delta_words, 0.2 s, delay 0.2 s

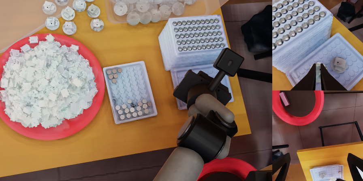R 359 550 -40, -4 100 0, -100 -4 -3, 90. L 285 647 195, 32 70 64, 88 2 -47, 7. Camera 710, 20 95 23, 98 -20 0

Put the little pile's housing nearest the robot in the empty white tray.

R close 1 L right 4 down 11 away 3 tipaway 0 close 7
